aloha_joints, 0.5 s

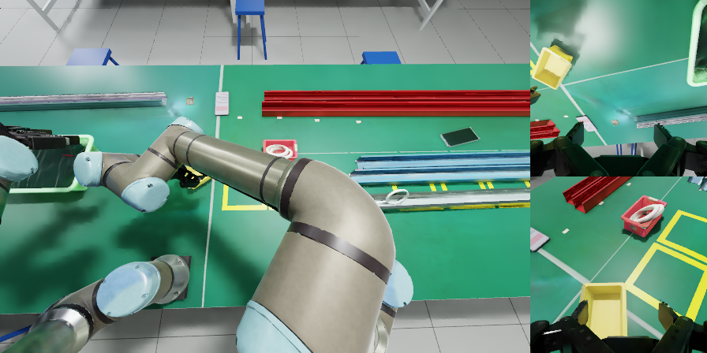R joints 148 -55 77 -101 -124 -62, 364 223 151, 38 -43 -82, -81 -58 -7, 87. L joints 115 -111 123 -128 -116 35, 380 524 333, 55 -22 -80, 29 96 -6, 87. Camera 73 -7 771, 38 -2 -93, -3 -100 1
[2.003, -1.944, 2.138, -2.243, -2.021, 0.612, 1.00, 2.581, -0.967, 1.340, -1.761, -2.158, -1.088, 0.99]

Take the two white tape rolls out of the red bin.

[2.003, -1.944, 2.138, -2.243, -2.021, 0.612, 1.00, 2.388, -0.990, 1.376, -1.691, -2.011, -1.163, 1.00]
